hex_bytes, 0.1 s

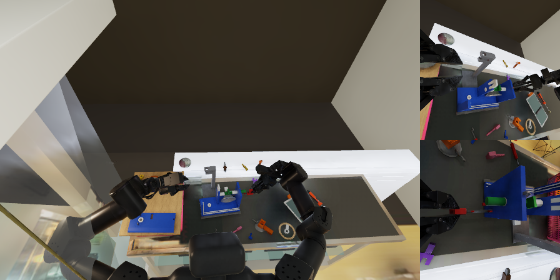R 279 1108 629, -50 86 -9, -15 2 99, 10. L -104 893 548, 54 69 49, 23 44 -87, 22. Camera 1179, 1 73 68, 100 -2 0

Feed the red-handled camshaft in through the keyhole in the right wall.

81D80080F800800800FFF800800800800800800C88
